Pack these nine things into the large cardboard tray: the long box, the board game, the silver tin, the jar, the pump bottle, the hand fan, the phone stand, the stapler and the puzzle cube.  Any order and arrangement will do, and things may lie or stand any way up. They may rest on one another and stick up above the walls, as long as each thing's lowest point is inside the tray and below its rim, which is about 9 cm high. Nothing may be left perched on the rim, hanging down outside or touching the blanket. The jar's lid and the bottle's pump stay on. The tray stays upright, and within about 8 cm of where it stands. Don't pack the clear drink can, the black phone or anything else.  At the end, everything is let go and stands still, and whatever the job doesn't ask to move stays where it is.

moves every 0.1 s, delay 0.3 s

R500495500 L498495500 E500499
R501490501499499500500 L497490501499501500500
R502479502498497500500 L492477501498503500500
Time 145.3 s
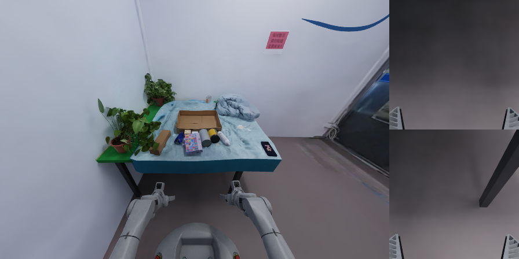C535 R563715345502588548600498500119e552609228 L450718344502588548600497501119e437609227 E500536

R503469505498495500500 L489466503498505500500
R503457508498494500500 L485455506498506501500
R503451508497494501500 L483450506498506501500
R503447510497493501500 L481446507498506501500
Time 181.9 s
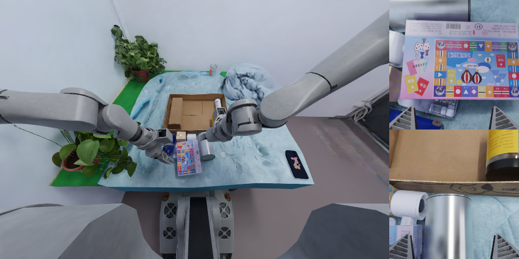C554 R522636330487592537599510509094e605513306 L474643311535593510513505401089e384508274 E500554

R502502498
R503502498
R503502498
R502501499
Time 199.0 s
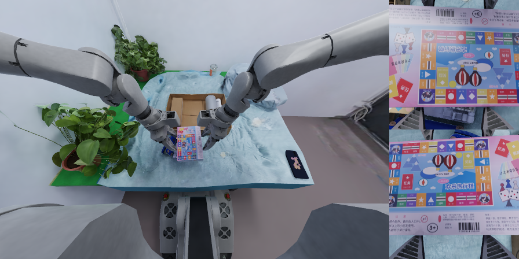C554 R514630328470595502496497600069e610518303 L479631327528596504507502400069e398495290 E500554

R507499563499502503500 L514501561498502501500
R507500563 L515503561499502501500
R508505562499501502500 L516505560499503501500
R508508561e477526515 L516507560499503501500
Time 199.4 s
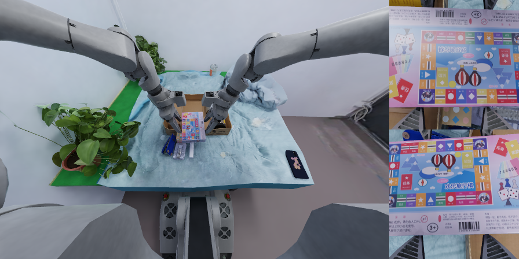C554 R518628354467594501499498600069e607521305 L483629353526596502506500400069e412495303 E500554

R506521550500501502500e477534513 L513522548e539532526
R505537536 L512535535499502501500e533540522
R501549518 L508550516
R498554509 L506557505
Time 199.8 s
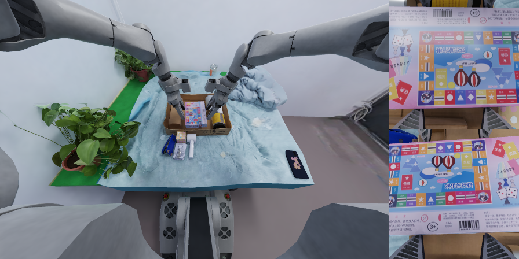C554 R522630375465594502500498600069e601527310 L487631374525597501504500400069e426500313 E500554

R497545502 L505547498
R497533499 L504535496
R497520500 L504522498
R497514500 L505515498
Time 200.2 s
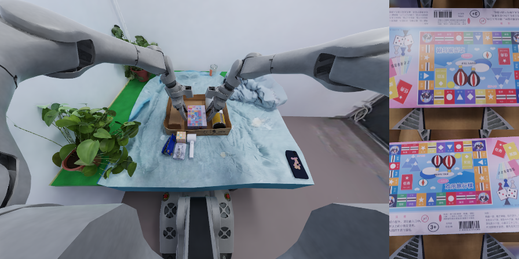C554 R524648383465593501501499600069e593539312 L489648382524597500503500400069e435514319 E500554

R498507501 L505507498
R498502501 L505503498
R498500501 L505500499
R498500501 L505500499
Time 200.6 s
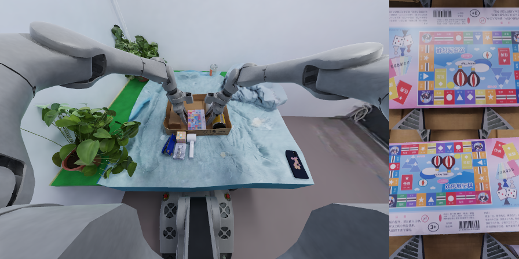C554 R524656383465594501501500600069e591545312 L489657382524597500503499400069e437520320 E500554

R498500501 L505500499
R498500501 L505500499
R498500501 L505500499
R498500501 L505500498
R498500501 L505500498
R498500501 L504500498
R498500501 L504500498
R498500501 L505500498
R498500501 L505500498
R503500499 L499500498
R507500497 L494500498
R507499498 L495500499
R506499501 L497500500
R504496502 L498493500
